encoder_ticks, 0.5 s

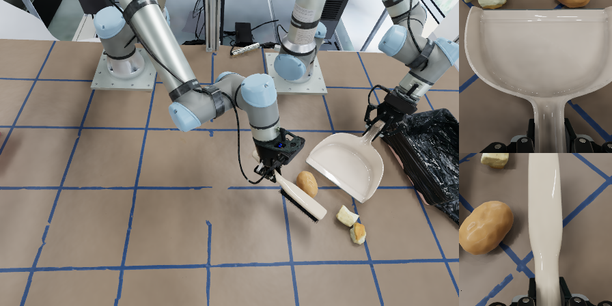R joints 125 -55 88 -148 -86 -11, 554 194 102, 29 30 -91, 72 -70 0, 25. L joints -31 -87 -132 -58 64 104, 401 542 105, 33 -32 -89, -70 -72 0, 31. Camera 874 2 792, -50 7 -86, 3 100 6
3467,1426,3051,369,1072,1923,25,1694,1063,548,1387,2773,3232,31

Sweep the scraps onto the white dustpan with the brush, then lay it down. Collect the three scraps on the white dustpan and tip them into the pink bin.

3532,1484,3038,319,1041,1991,0,1664,1011,526,1482,2808,3203,0
